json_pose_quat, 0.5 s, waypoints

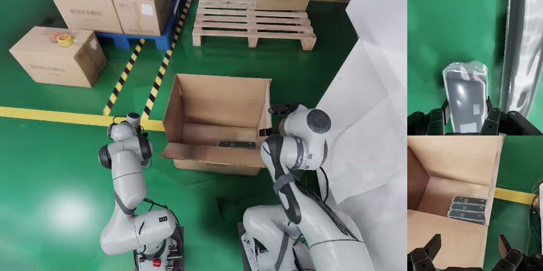R 349 -300 583, 50 2 -87, 2 -100 -1, 88. L 649 510 23, -14 30 -94, -96 18 20, 53. Camera -166 18 1354, 56 -2 -83, -6 -100 -2
{"right": {"position": [0.349, -0.300, 0.583], "rotation": [0.008, -0.966, -0.009, -0.258], "gripper": 0.088}, "left": {"position": [0.649, 0.510, 0.023], "rotation": [0.043, -0.620, 0.766, 0.163], "gripper": 0.053}}

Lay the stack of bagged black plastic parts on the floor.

{"left": {"position": [0.655, 0.513, 0.019], "rotation": [0.063, -0.616, 0.767, 0.171], "gripper": 0.013}}
